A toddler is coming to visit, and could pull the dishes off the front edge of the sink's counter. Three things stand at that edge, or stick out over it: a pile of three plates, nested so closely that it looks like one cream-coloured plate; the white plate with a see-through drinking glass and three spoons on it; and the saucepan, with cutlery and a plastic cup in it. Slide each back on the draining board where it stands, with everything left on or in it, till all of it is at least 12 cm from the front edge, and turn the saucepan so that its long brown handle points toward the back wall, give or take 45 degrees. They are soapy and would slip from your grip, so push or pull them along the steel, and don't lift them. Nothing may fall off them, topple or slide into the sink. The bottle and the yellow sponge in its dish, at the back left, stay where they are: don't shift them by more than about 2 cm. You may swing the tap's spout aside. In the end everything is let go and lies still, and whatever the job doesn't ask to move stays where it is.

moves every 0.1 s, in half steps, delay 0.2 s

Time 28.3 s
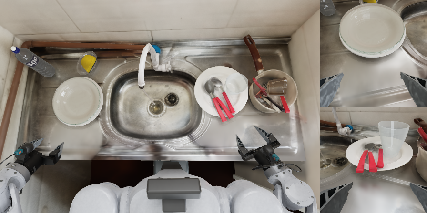C578 R573698268466542584593499537080e570644145 L386689256510579560599500483083e417632149

hold
hold
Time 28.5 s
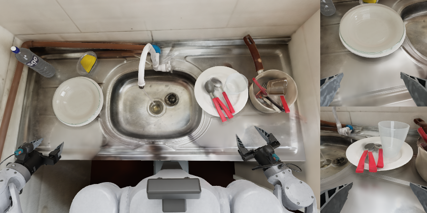C578 R573698268466542584593499537080e570644145 L386689256510579560599500483083e417632149

done
